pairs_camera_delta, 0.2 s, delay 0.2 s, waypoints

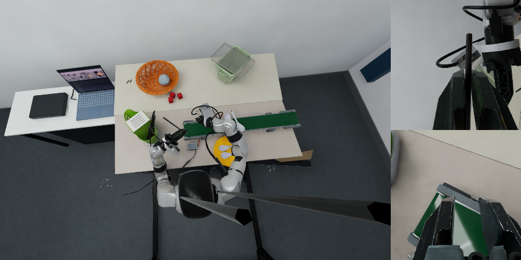R 17 -67 887, -55 -24 80, 79 -46 41, 21. L -54 4 752, 81 -59 -2, 43 57 70, 6. Camera 987, -1 -30 -95

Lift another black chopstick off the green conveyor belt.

R: position x=+54 y=+12 z=+12 rotation rx=+3.5 ry=+5.2 rz=+3.3 grip=+1 | L: position x=-39 y=-14 z=-44 rotation rx=-8.6 ry=+10.0 rz=-5.7 grip=-6
